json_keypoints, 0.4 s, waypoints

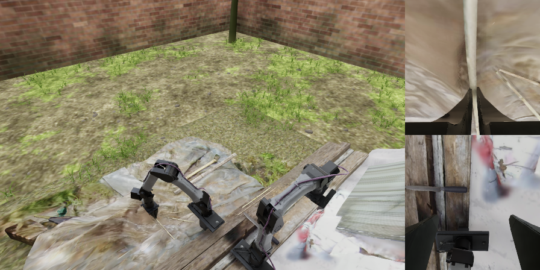R 275 -229 413, 45 0 -90, 0 -100 0, 87. L -216 438 -6, -1 -2 -100, 100 2 -1, 5. Camera -523 -376 1310, 52 59 -62, 75 -66 0
{"right": {"points": [221.7, -229.1, 520.1, 275.3, -175.7, 412.7, 275.1, -282.7, 412.7]}, "left": {"points": [-214.7, 441.1, 114.2, -203.5, 438.7, -5.9, -228.7, 438.2, -5.6]}}

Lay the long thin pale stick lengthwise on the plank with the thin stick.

{"right": {"points": [221.7, -229.0, 520.3, 275.5, -175.5, 413.0, 275.2, -282.5, 413.0]}, "left": {"points": [-214.0, 457.8, 205.8, -210.3, 461.5, 85.5, -230.3, 461.3, 86.5]}}
